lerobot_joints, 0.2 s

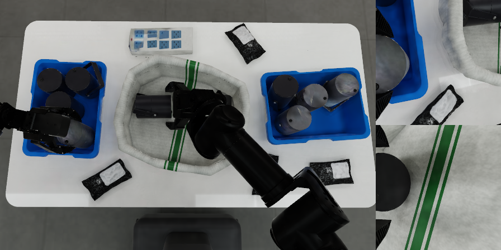R joints -42 -3 54 -57 -160 -21 -50, 504 72 37, 14 51 -85, -98 -2 -18, 94. L joints -35 64 -52 -88 -2 2 -69, 405 332 106, -5 -33 -94, -98 17 -1, 76. Camera 300 8 874, 17 -1 -99, 1 -100 1
{"right_j1.pos": -41.8, "right_j2.pos": -2.8, "right_j3.pos": 53.8, "right_j4.pos": -56.6, "right_j5.pos": -160.4, "right_j6.pos": -21.4, "right_j7.pos": -49.5, "right_grip.pos": 100, "left_j1.pos": -34.9, "left_j2.pos": 64.3, "left_j3.pos": -51.7, "left_j4.pos": -88.3, "left_j5.pos": -2.4, "left_j6.pos": 2.2, "left_j7.pos": -69.3, "left_grip.pos": 80}

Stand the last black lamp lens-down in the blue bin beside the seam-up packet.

{"right_j1.pos": -42.3, "right_j2.pos": -1.4, "right_j3.pos": 53.9, "right_j4.pos": -53.3, "right_j5.pos": -160.7, "right_j6.pos": -19.6, "right_j7.pos": -48.6, "right_grip.pos": 100, "left_j1.pos": -34.7, "left_j2.pos": 63.1, "left_j3.pos": -52.2, "left_j4.pos": -85.6, "left_j5.pos": -3.3, "left_j6.pos": 0.4, "left_j7.pos": -68.3, "left_grip.pos": 37}
